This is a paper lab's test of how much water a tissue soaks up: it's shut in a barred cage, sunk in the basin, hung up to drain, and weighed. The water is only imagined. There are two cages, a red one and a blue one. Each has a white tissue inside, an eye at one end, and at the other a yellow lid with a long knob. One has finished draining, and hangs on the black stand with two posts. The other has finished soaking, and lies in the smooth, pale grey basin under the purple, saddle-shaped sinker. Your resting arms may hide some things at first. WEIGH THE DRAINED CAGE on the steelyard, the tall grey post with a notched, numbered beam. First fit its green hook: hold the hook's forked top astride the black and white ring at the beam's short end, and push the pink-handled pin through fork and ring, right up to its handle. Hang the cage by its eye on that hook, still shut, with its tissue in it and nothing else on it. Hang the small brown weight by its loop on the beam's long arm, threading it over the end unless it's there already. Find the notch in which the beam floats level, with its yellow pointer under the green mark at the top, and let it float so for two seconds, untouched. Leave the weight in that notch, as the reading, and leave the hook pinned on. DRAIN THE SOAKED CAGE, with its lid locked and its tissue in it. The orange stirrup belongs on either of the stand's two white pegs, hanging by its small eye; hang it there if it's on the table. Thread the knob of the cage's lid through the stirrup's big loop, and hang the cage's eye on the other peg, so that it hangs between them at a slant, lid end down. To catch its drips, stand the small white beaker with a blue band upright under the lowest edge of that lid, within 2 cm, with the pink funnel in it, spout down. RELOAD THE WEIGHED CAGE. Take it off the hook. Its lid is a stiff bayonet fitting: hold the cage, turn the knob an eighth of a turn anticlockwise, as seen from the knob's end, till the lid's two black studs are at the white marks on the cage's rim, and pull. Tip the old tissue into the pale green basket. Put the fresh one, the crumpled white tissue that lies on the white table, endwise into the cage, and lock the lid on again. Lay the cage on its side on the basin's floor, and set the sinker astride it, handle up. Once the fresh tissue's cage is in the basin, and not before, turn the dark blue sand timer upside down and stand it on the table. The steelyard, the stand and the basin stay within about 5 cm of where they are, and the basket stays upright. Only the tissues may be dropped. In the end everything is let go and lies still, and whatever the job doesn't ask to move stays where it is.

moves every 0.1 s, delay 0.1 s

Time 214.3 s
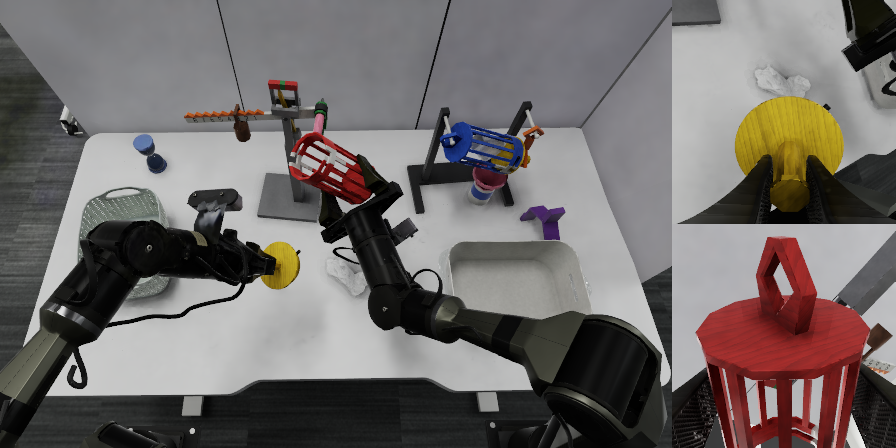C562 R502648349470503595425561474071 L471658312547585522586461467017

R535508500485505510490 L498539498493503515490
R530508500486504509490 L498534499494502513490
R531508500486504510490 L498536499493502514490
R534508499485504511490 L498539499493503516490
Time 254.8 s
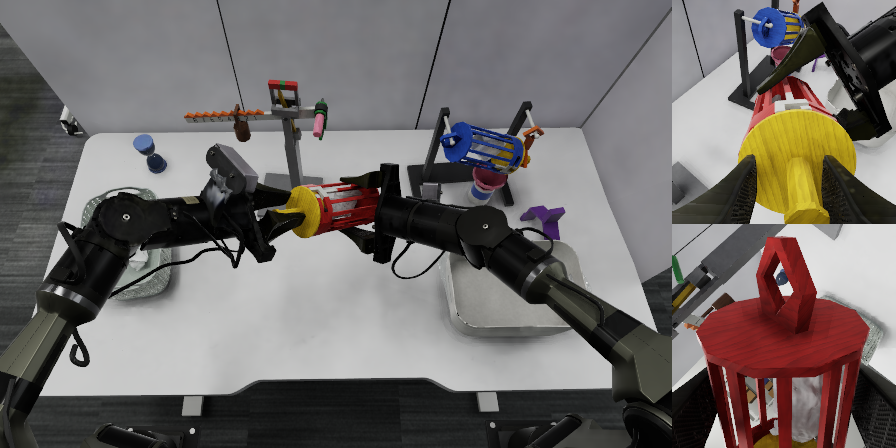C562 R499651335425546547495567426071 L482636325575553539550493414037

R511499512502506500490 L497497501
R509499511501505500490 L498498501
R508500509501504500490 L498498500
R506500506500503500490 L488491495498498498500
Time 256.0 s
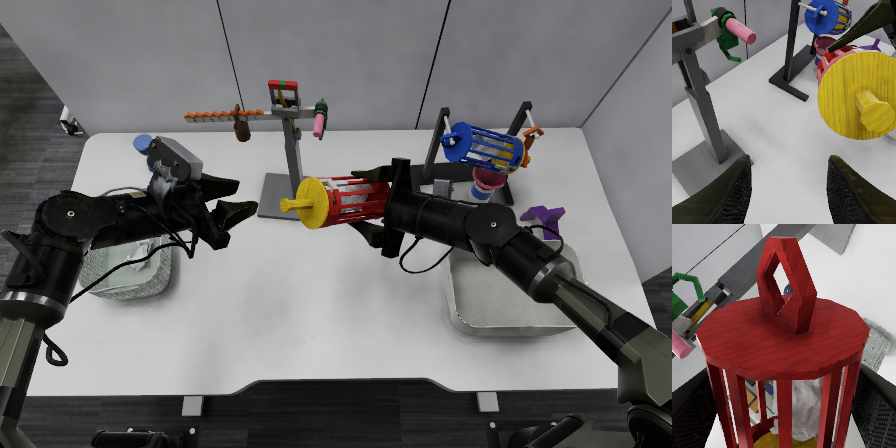C562 R507651338430550552493567426071 L461638332566555551566490426041

R522515489493500493490 L479518519499491500500
R529518487491500491490 L477519522499490500500
R538521486488500489490 L473522525498488500500
R529519488491500491490 L479518520498490500500
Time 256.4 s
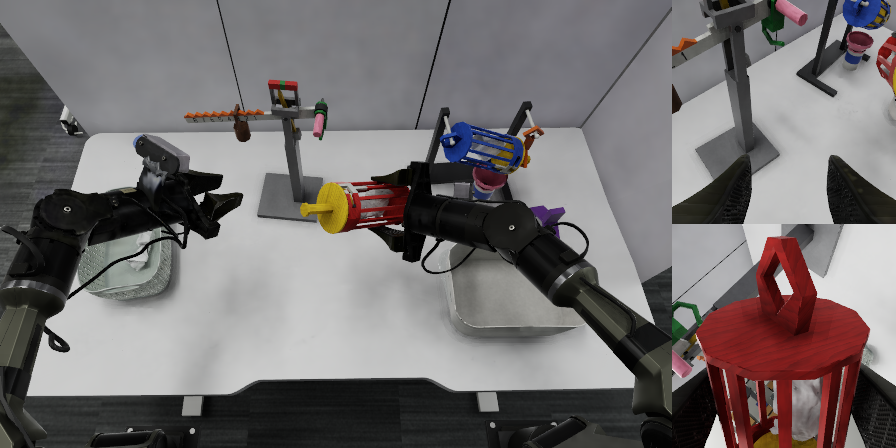C562 R515653336435558549497562422071 L455642338561556556572490431041

R529519487490500491490 L478519519499490500506
R532519487490501490490 L476520521499490500506
R539521485489501489490 L472523525498488500500
R529518488491500491490 L478519519498491500500
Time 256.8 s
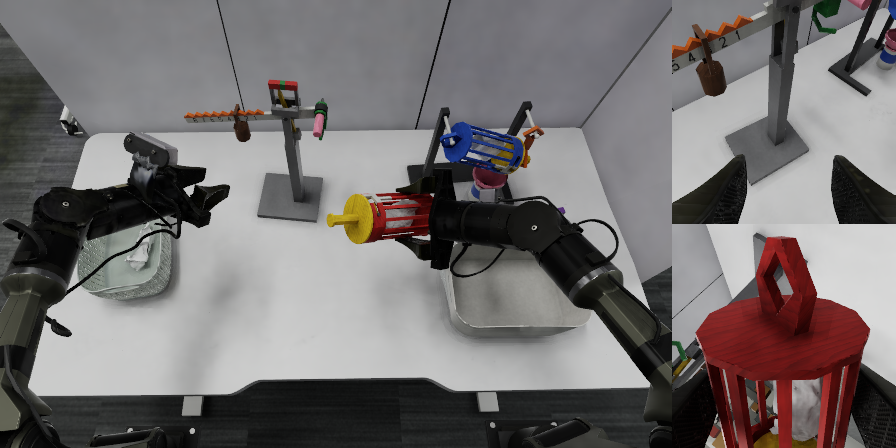C562 R526657333442568544501555416071 L448648345554558561579491439047

R530518488491500491490 L478518519499490500500
R533519487489501491490 L476519521499490501500
R539520485488501489490 L471522525499488501500
R529516488491501492490 L478517519499490500500
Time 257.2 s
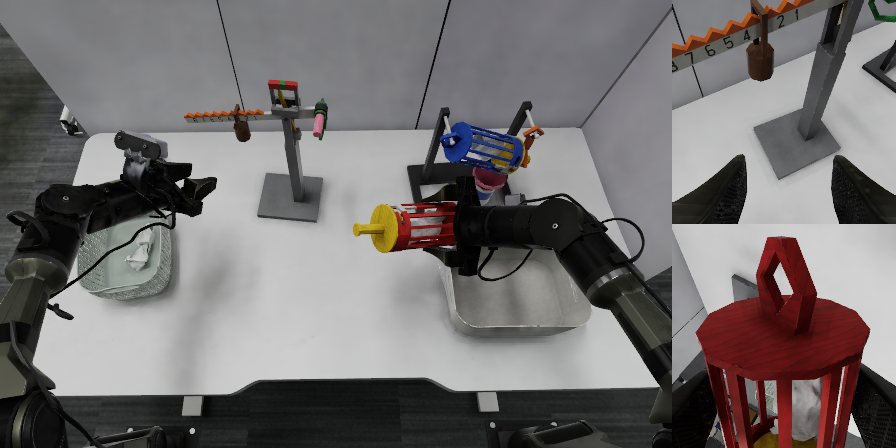C562 R538662330450578537505546411071 L439655352546560566585491448047

R530515488491501492490 L477515520500490500506
R534516488491501491490 L475516522500489501506
R539518486489501489490 L470519526500488501500
R529514489491500491490 L477513520500490501500
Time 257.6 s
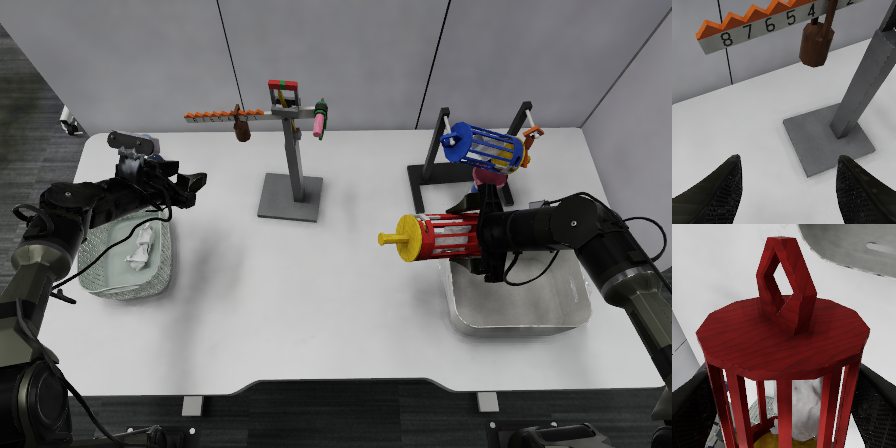C562 R549666327459586531507537408071 L431661358538561569590492458052

R530514489491501491490 L476513521500490501500
R534515489490501491490 L474514523500489501500
R540518488489502490490 L469518526500487501500
R530515490491501492490 L476513520500490501500
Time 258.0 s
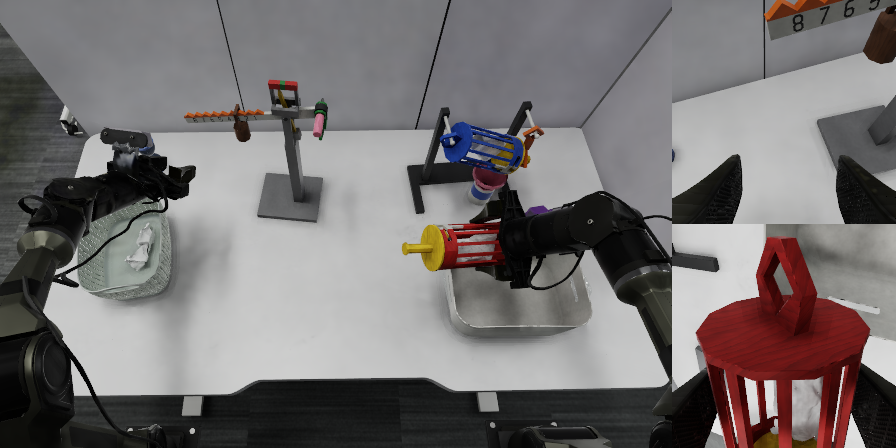C562 R560669325468591526507530405071 L424666365530563572594493467052

R530516489490500491490 L476513520501490501506
R534518488489500490490 L474514522501489501506
R540520487487500489490 L469518525500488502500
R531517489490500492490 L476513519500490501500
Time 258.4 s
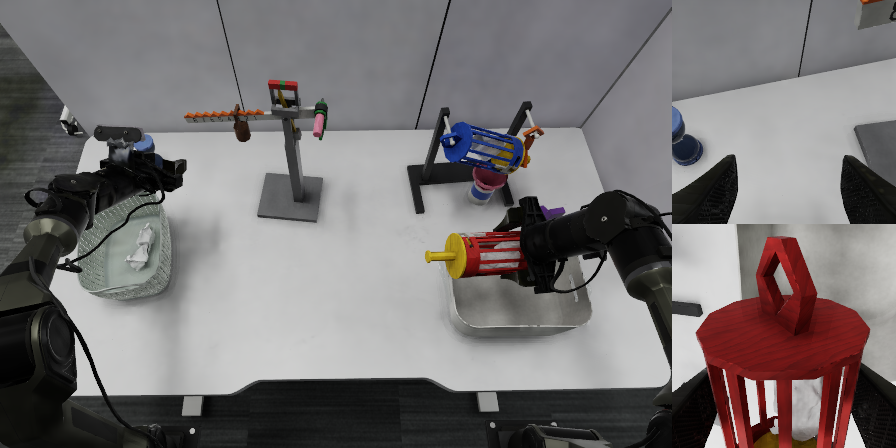C562 R569672323476595520508523403071 L417671371522563574597495475057

R530517489490500492490 L475513519500490501500
R533519489489500491490 L472515522500488501500
R538521487487500490490 L468518526500486501500
R529517489490499492490 L476514518500489500500
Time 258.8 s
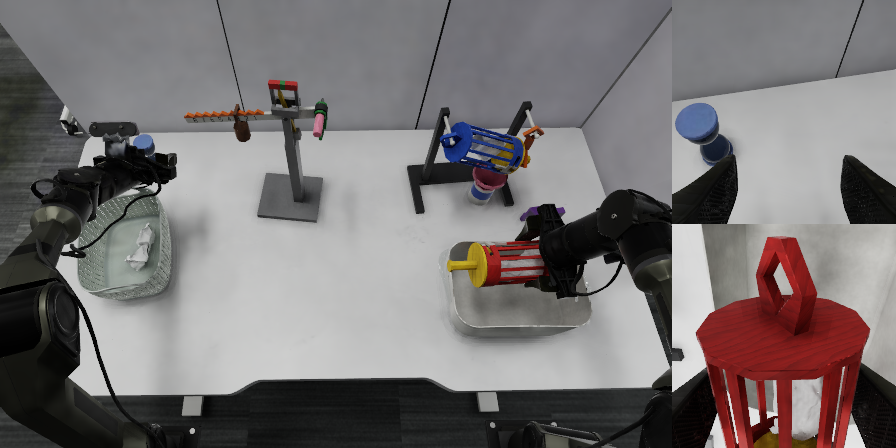C562 R580677320485598512507514401071 L409676378513564576599497485057

R518520491492499495490 L475514517500489500506
R511525494494499497490 L473515520499489501506
R510531494494499498490 L468518525499487501500
R507538494495499498490 L467519524499487502500
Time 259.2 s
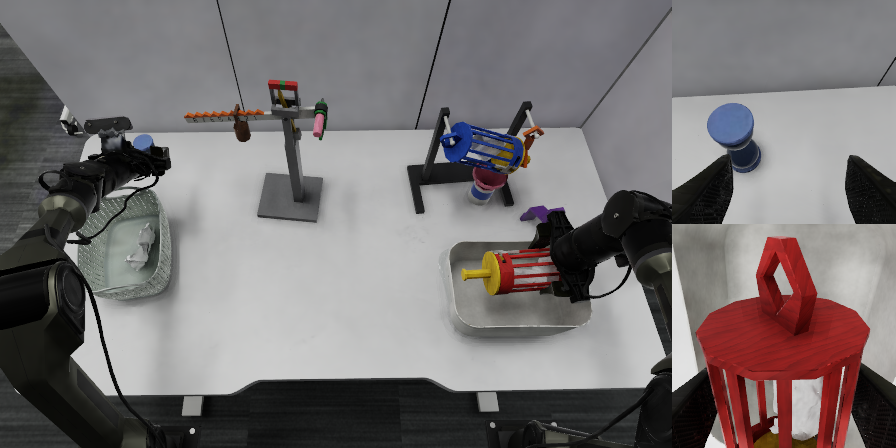C562 R585682319489599508508509401071 L402682385505565576600498496063

R505542495496499498490 L469518522500488502500
R502544496496499499490 L478510514500491501500
R502542496497499499490 L487504506501494501500
R501532495497498499490 L493499502501497501500
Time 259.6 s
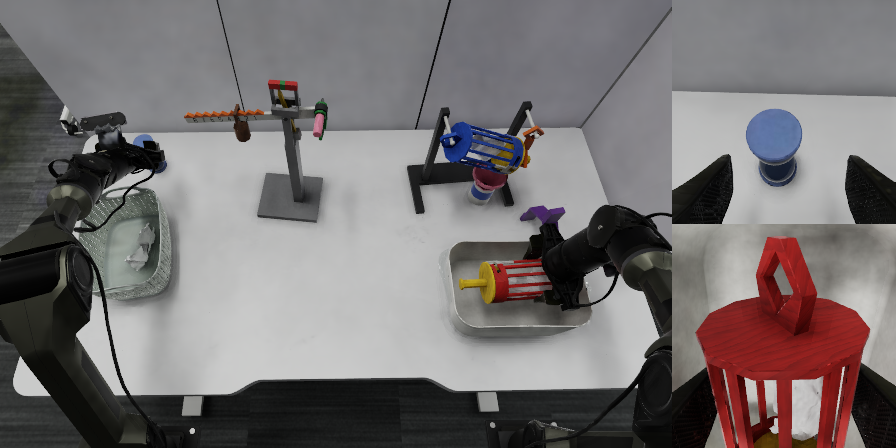C562 R586694319491599506508507401071 L395687390497566575600499505063

R500528495497499500490 L495498501
R500525495497499500490 L496498501
R500525494497499500490 L496499501
R500522494497499500490 L497499501
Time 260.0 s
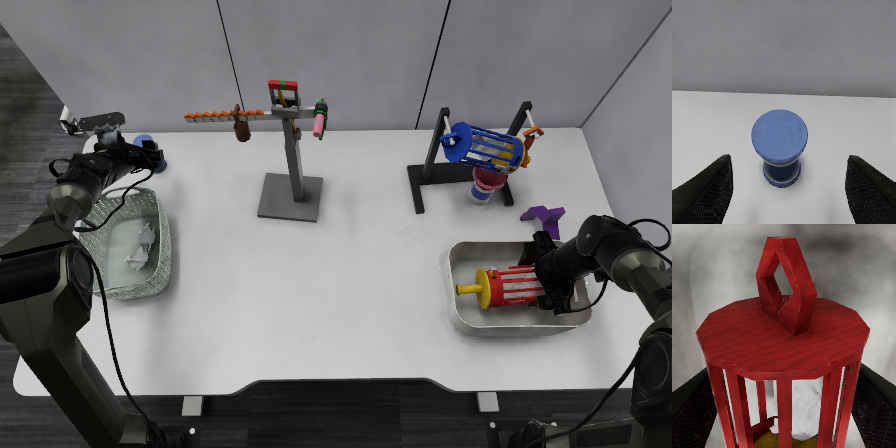C562 R586700319491599507508507401071 L394687390496566575600499505063

R499520494497499501490 L498499500
R499518493497499501490
R498516493497499501490
R498516493496500501490
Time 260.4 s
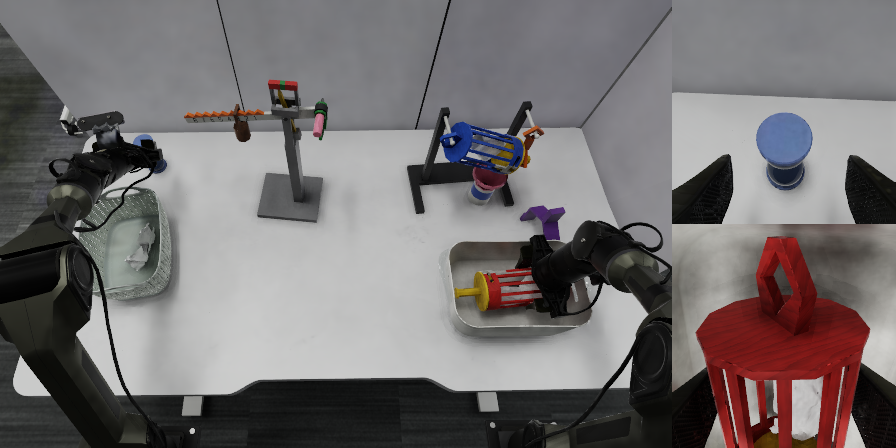C562 R586703319492599507509508401071 L394686390495565576600500506063

R498517493496500501490
R498516493496500501490
R498513492497500501490
R497510492497499501490
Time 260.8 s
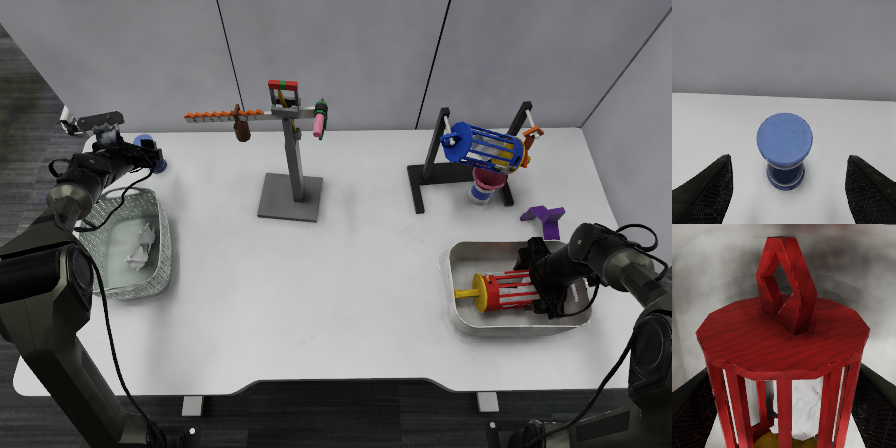C562 R587706320492599507509508401071 L394686390495565576600500506063

R497509492497499501490
R498509492496499501490
R498508492496500501490
R498508492497500501490
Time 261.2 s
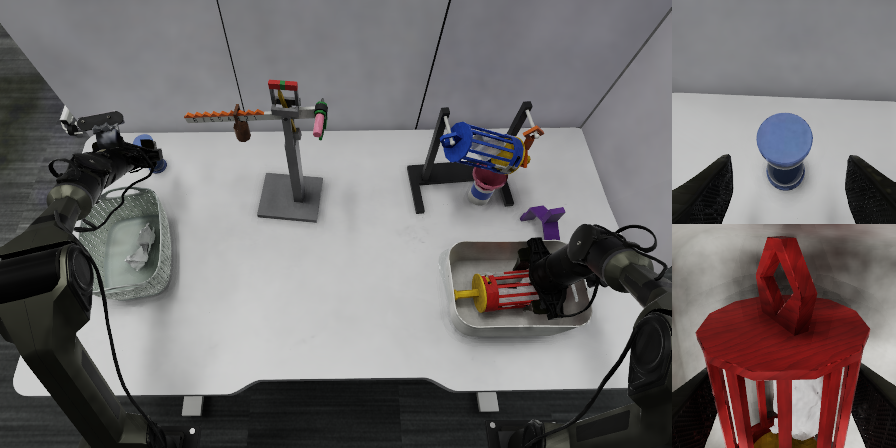C562 R586706320491599507509508401071 L394686390495565576600500506063

R498507493497500500490
R498506494497499500490
R499505495
R499505495
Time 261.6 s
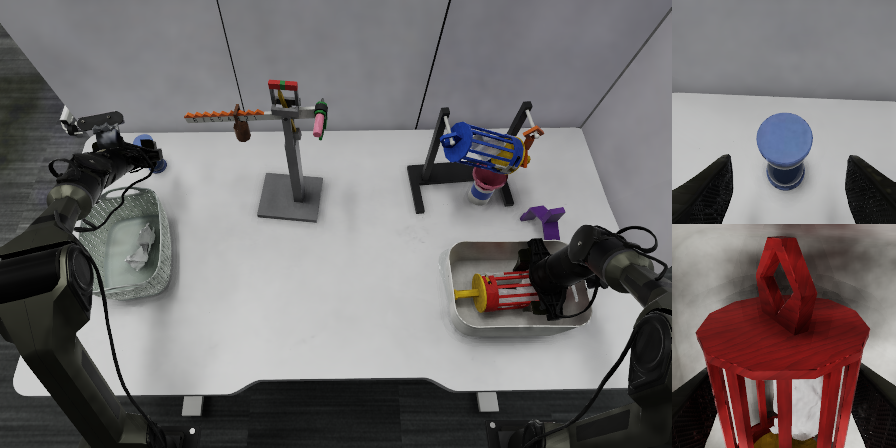C562 R586706319491599507508508401071 L394687390495565576600500506063

R499505495
R499505495
R499505495
R499505495
R498505495
R499505495
R499505495
R499505495
R499505495497499500515
R498505495497499500515
R499504495498499500513
R500498501
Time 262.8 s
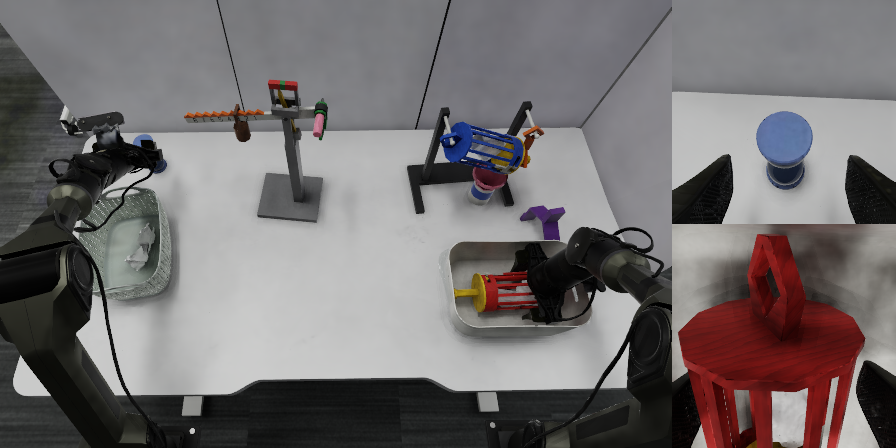C562 R586709317490599502508503400085 L394687390495565576600500506063

R501495504
R501495504
R501496504
R501496504
R501496503
R502486504
R503475505503501500500
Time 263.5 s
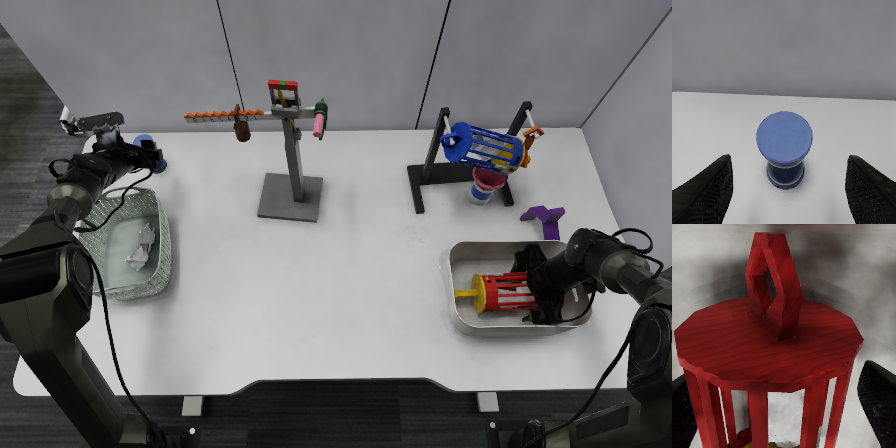C562 R586707317491599504508505400085 L394687390495565576600500506063

R505460504503500500500
R506451499
R508457494501492498500
R510467490502486497500
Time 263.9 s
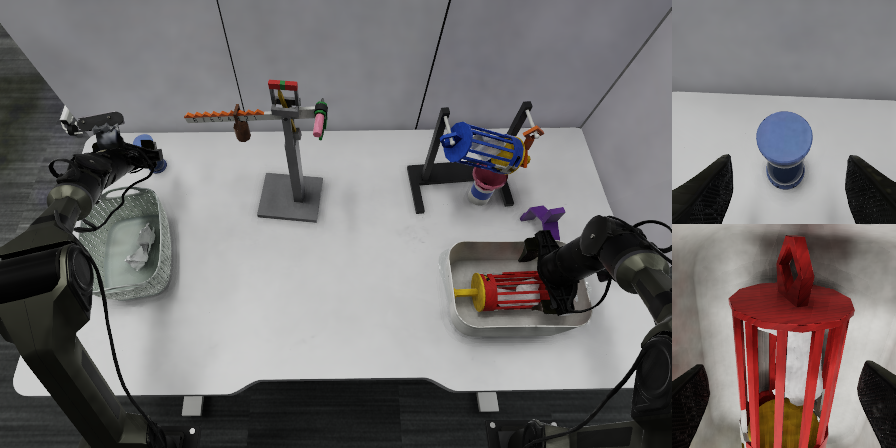C562 R588692319492599509514510401085 L394687390495565576600500506063

R511478488503480495500
R511484489503478495500
R511487492503477495500
R511489493503477495500
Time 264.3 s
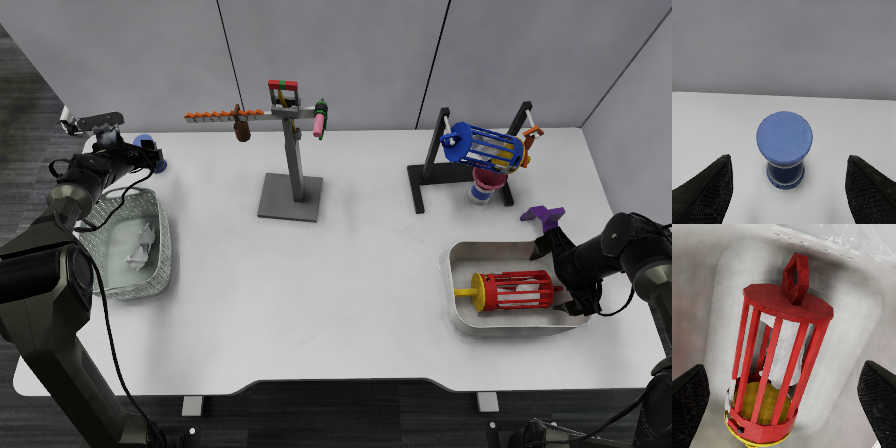C562 R591686316495599512539513409085 L394687390495565576600500506063

R510490497503477495500
R510491501504477495500
R509492507504477494495
R510492512505477494495
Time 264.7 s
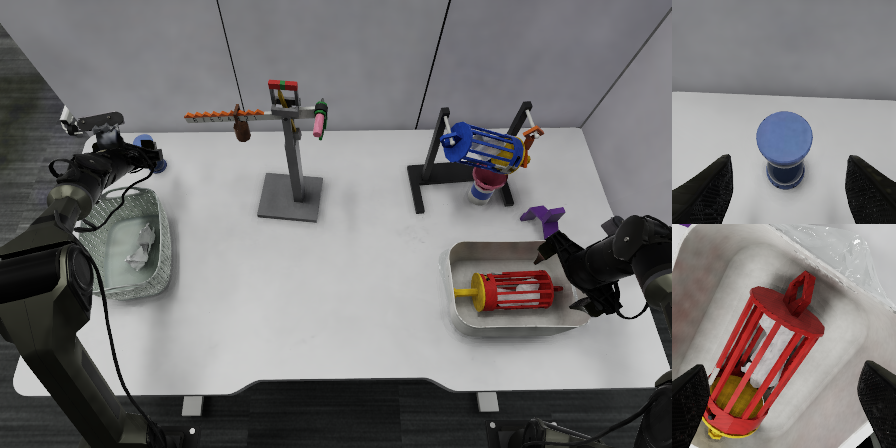C562 R593684316496599515560514421083 L394687390495565576600500506063

R510493518505477494493
R510495523505477494500
R510498527505478494494
R510500529505478494500
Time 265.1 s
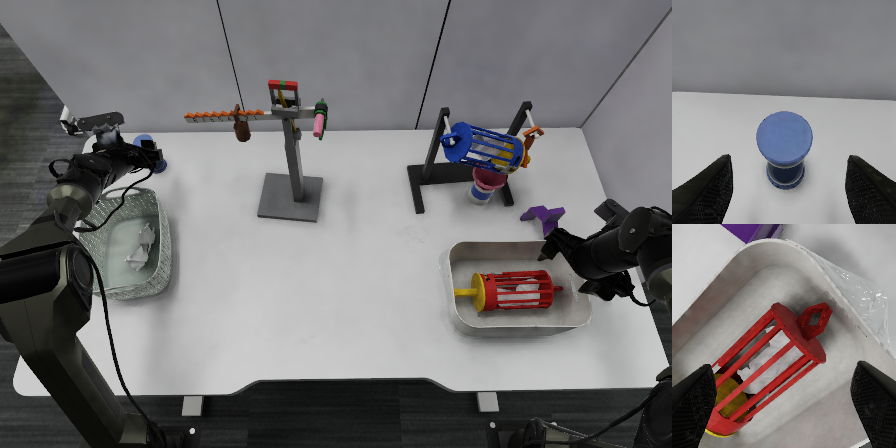C562 R595682322498598519579513441075 L394687390495565576600500506063

R510500530505478494494
R509499531506477495495
R509499531506477495493
R508499532506477495495
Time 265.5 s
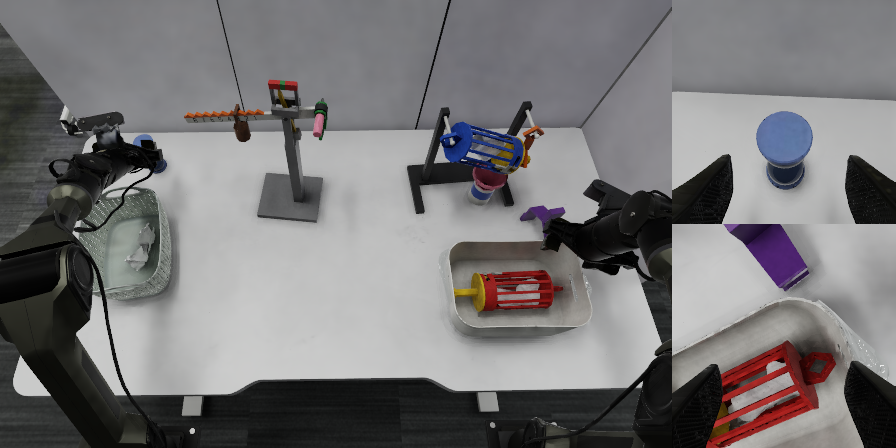C562 R598682332498597524595509469066 L394687390495565576600500506063

R508500532506478495494
R508500531506479495500
R507500522504486497500
R506500520504488498495
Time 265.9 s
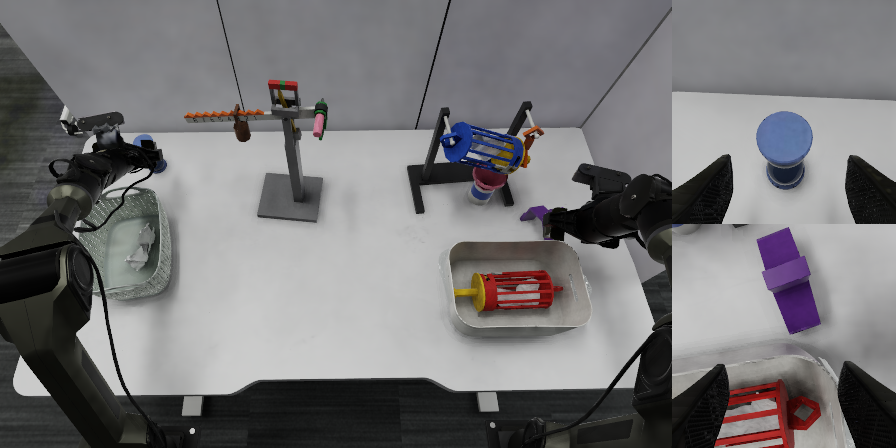C562 R599682339498596528599505490062 L394687390495565576600500506063

R506500519504489498495
R506500519504489498500
R505500516503492499500
R505500514503493500500
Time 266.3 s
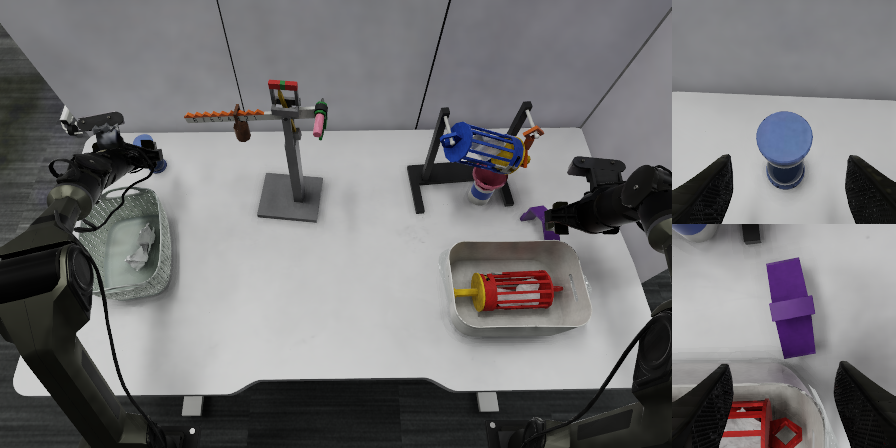C562 R600681343496595530600503504057 L394687390495565576600500506063

R504501513503494500500
R504501513503494500500
R504501513502494499500
R505500514503494499500
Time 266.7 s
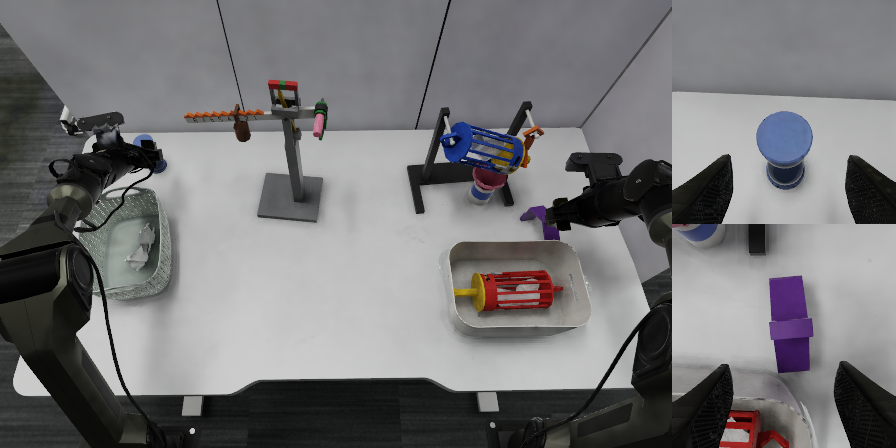C562 R601681346495595532599501512057 L394687390495565576600500506063

R504501511502496500500
R503501508
R502501505
R502501504
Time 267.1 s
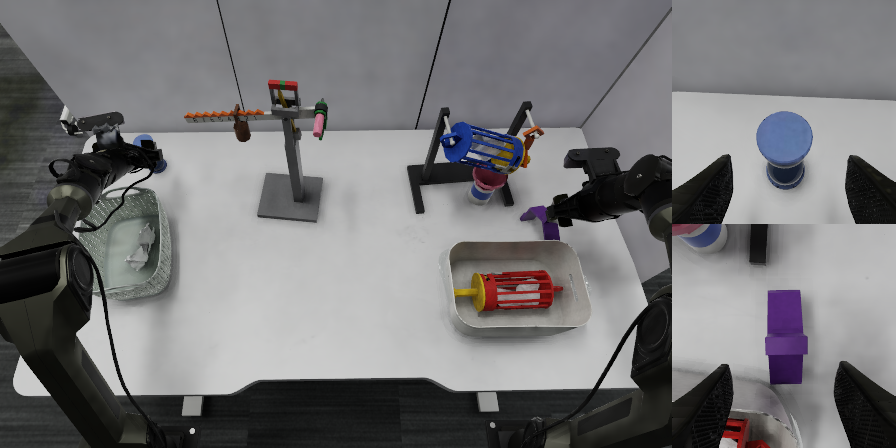C562 R602681348495594533598499517057 L394687390495565576600500506063

R502502503
R502502503
R501501503
R501501502
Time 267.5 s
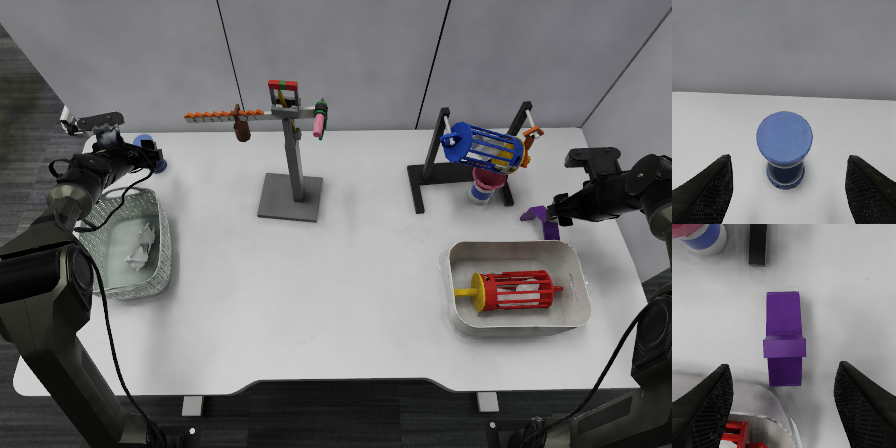C562 R602681349494594533599500516057 L394687390495565576600500506063

hold
hold
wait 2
R500506503
R500513505
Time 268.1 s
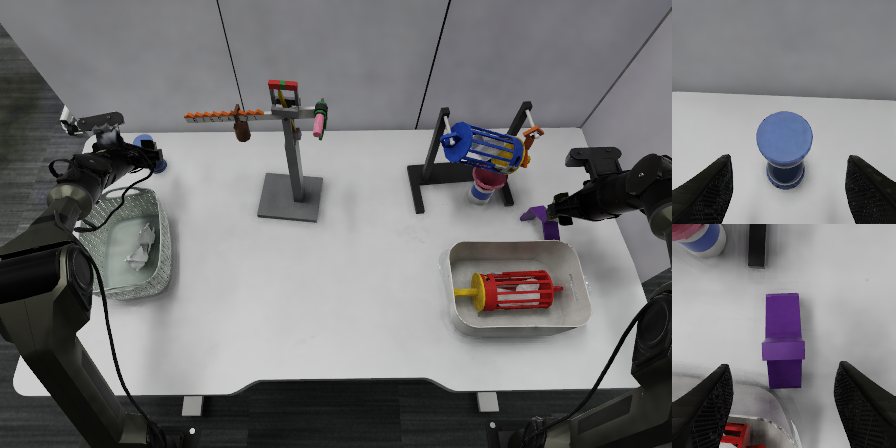C562 R602682349494594533599501516057 L394687390495565576600500506063

R499517507501500500500
R498518506
R498517503501499500500
R497513501
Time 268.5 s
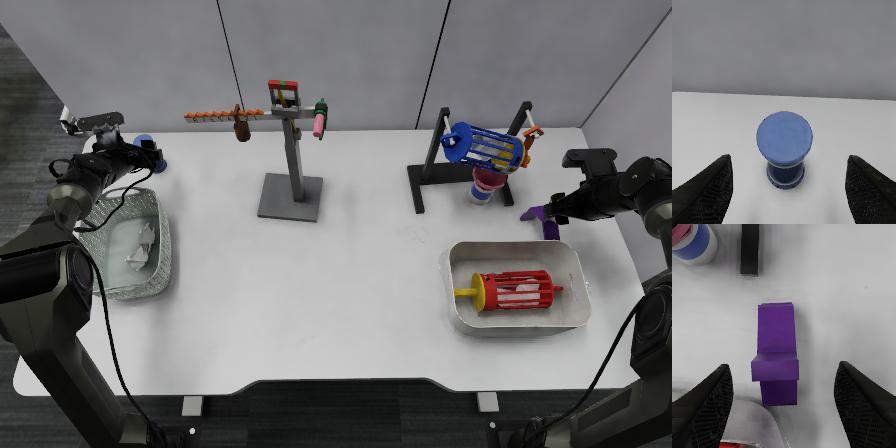C562 R603686352494594535599500515057 L394687390495565576600500506063

R497511500
R497511500
R497512500
R496513500
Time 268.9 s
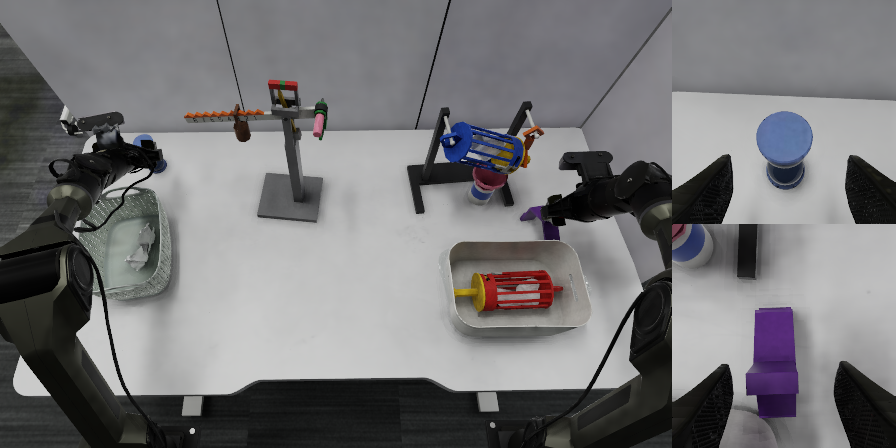C562 R603689353494593536599500516057 L394687390495565576600500506063

R496511499
R495508499499499500494
R495506498499499500494
R495505498499499500492
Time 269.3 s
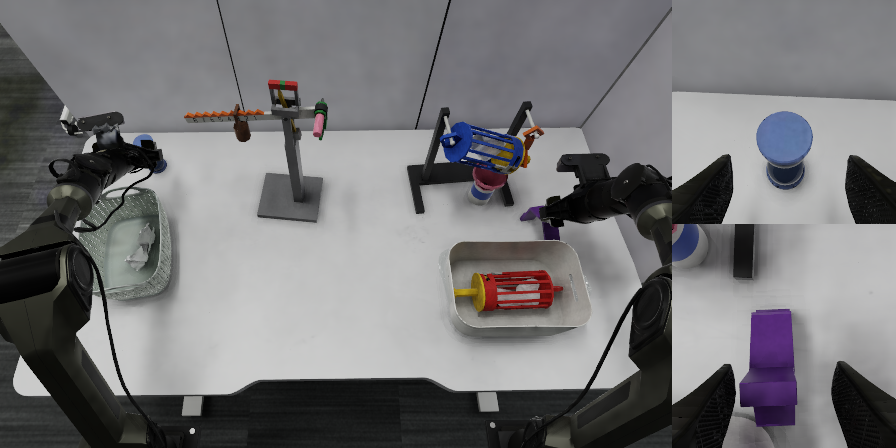C562 R603691353495593536599500516052 L394687390495565576600500506063

R495505497499499500495
R495505497499499500492
R496504498499499500494
R498502499499500500460
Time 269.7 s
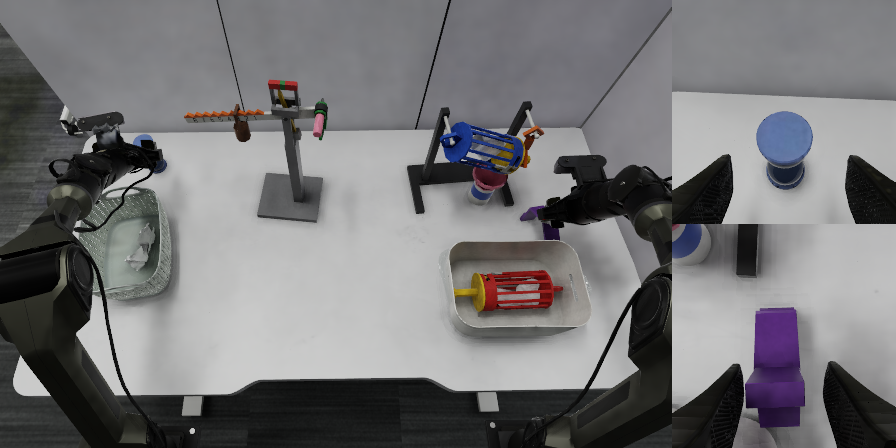C562 R602692353494594535599500516035 L394687390495565576600500506063

R499501500500500500460
R500501500500500500472
R500501500500500500472
R500501499500500500472
R500501499
hold
R500500500
hold
R501487500501500500490
R501474500502500499490
R501454501504500499490
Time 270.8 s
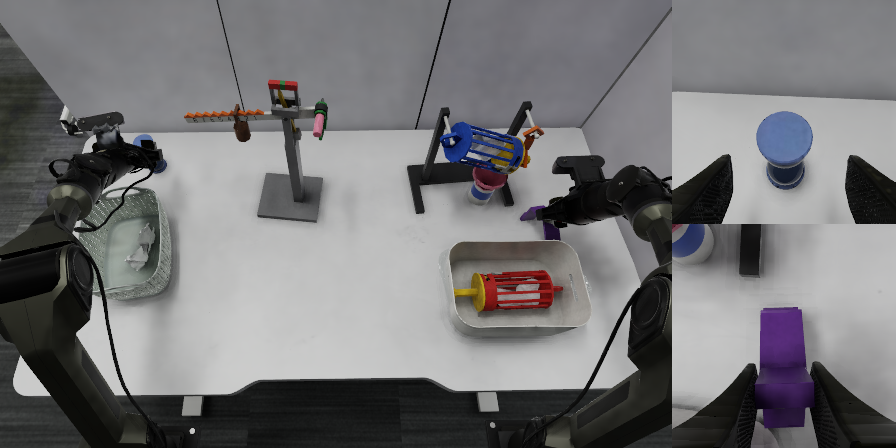C562 R602692352494594534599500517028 L394687390495565576600500506063

R501434503507500498490
R503421505509500497490
R503418504509500497490
R495439489506502498490
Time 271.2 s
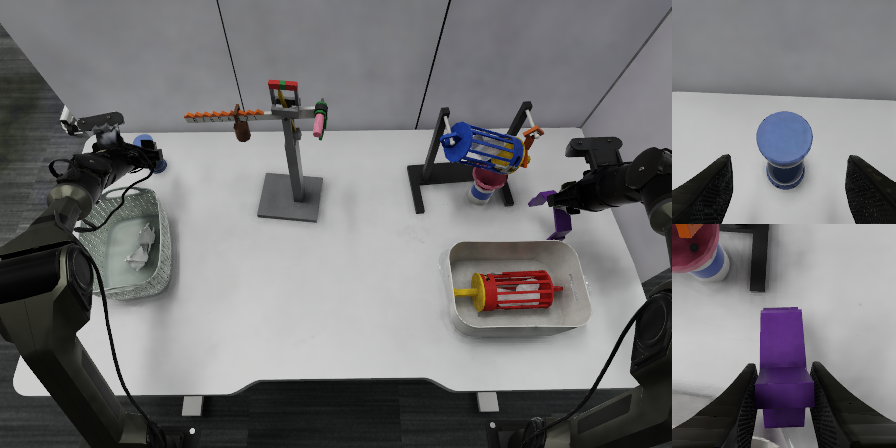C562 R602673354494591540598498517028 L394687390495565576600500506063

R487460474503503499490
R483475469501504500490
R480485465499504501490
R479489463499505501490
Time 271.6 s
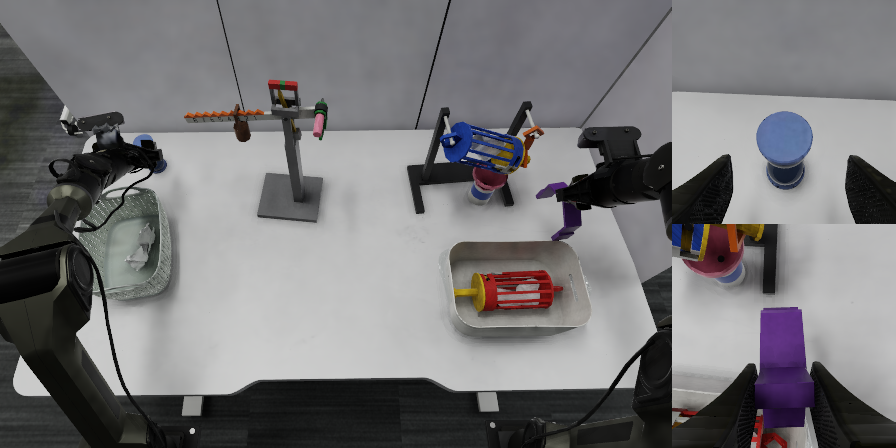C562 R597664346496591542599498514028 L394687390495565576600500506063

R479490463499505500490
R479490463499505500490
R479490463500505500490
R480491463500505501490
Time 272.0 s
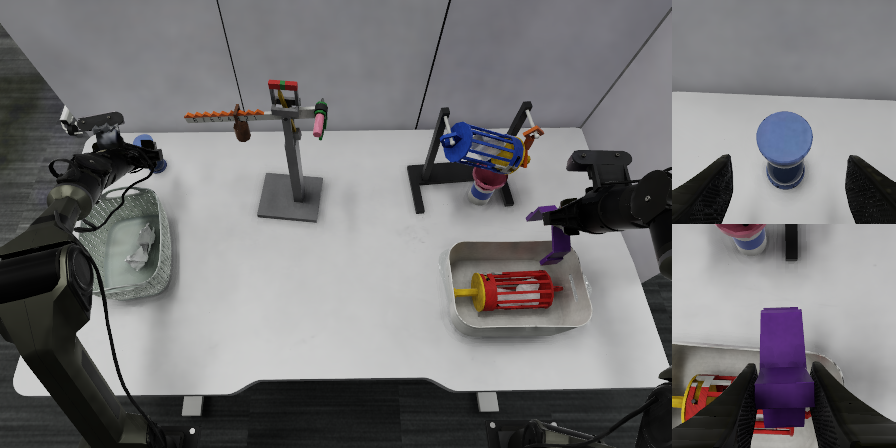C562 R589664333497592540600500509028 L394687390495565576600500506063

R482495466499504501490
R485498471498504500490
R489499476498503500490
R492499481499503499490
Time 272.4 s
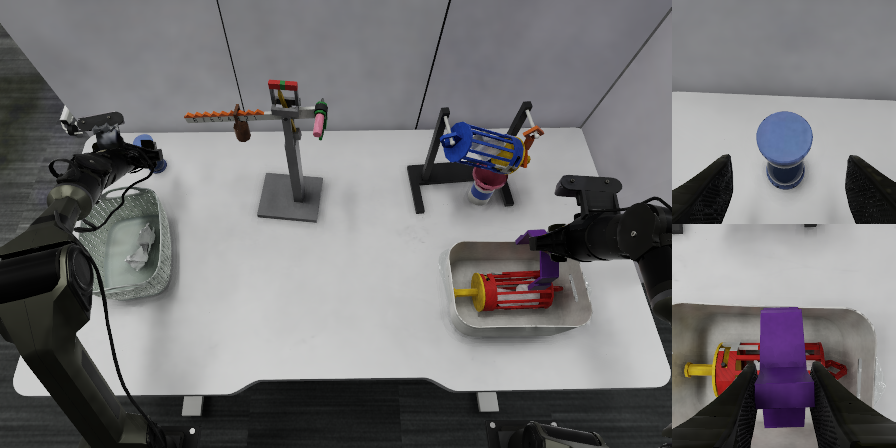C562 R583665323497593537600501505028 L394687390495565576600500506063

R495497487
R498499493500502499490
R501500497
R502501499500501499490
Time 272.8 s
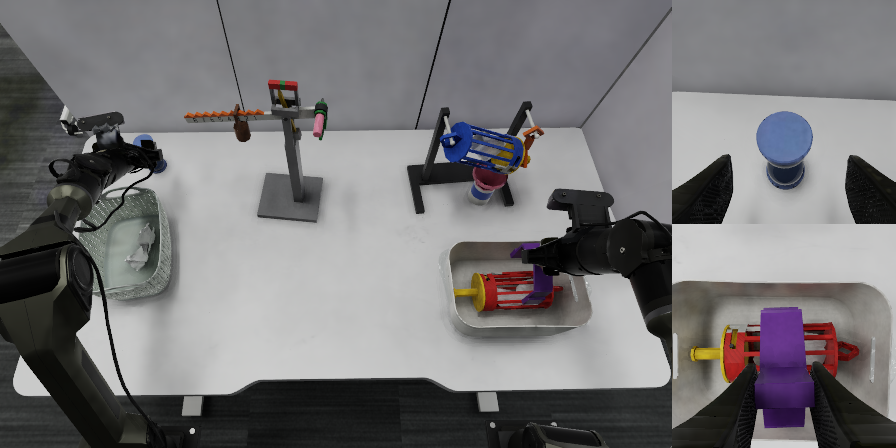C562 R581668319497594534600502504028 L394687390495565576600500506063

R502501501
R502501503
R502502503501501499490
R503501503
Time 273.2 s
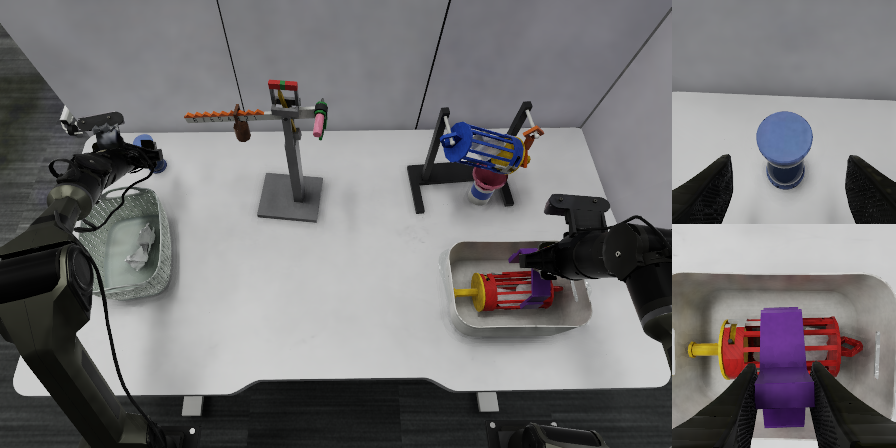C562 R581669319497594534600502504028 L394687390495565576600500506063

R503499503
R503497503
R503496503
R503495503
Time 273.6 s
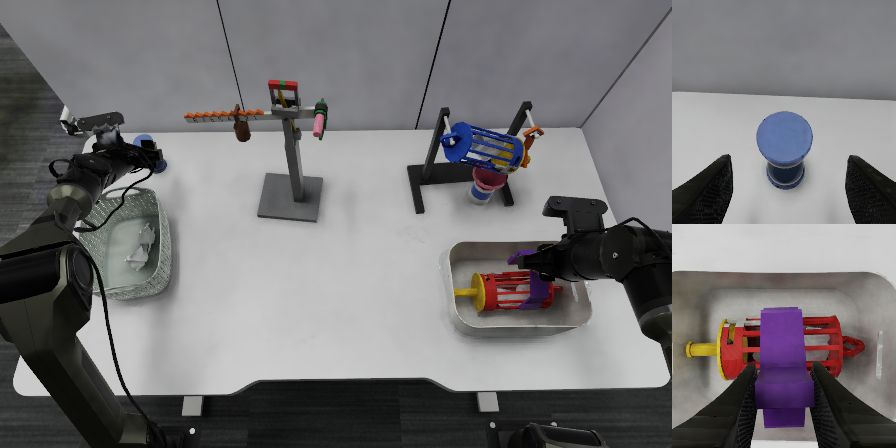C562 R581670319497594534600501504028 L394687390495565576600500506063

R502495503
R502496503
R501496503
R501497502
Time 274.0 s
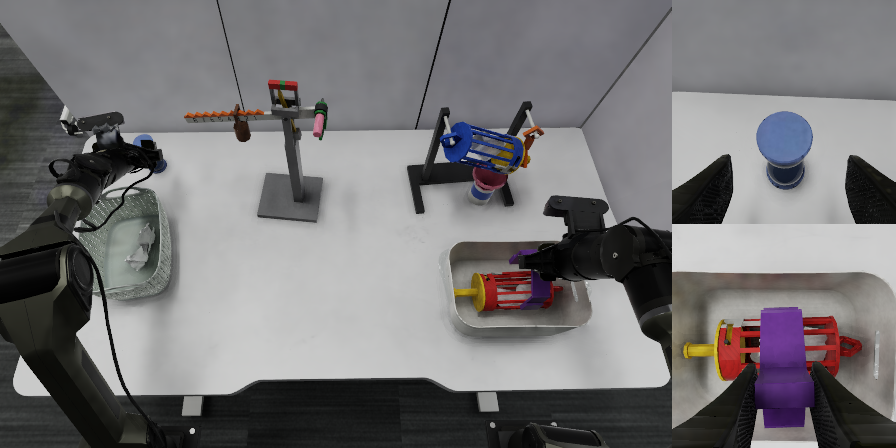C562 R581670319498594534600501503028 L394687390495565576600500506063

R500498502
hold
hold
hold
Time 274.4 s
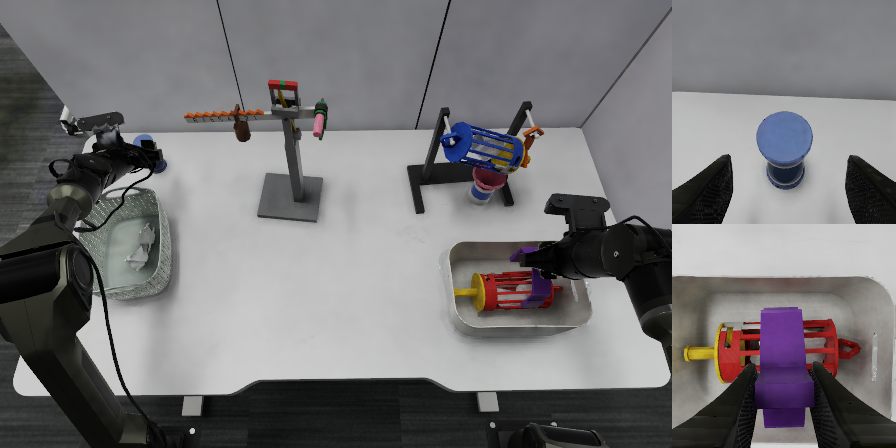C562 R581669319498594535600501503028 L394687390495565576600500506063

hold
R500508500
R500516500501499501490
R500525499
R499531497
R499533497
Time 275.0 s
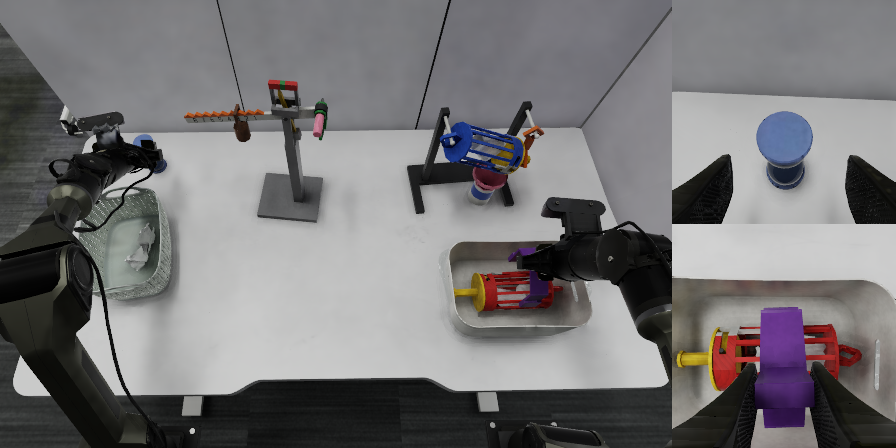C562 R582676320499593536600500504028 L394687390495565576600500506063

R499531497
R499522498
R499519498
R499518498
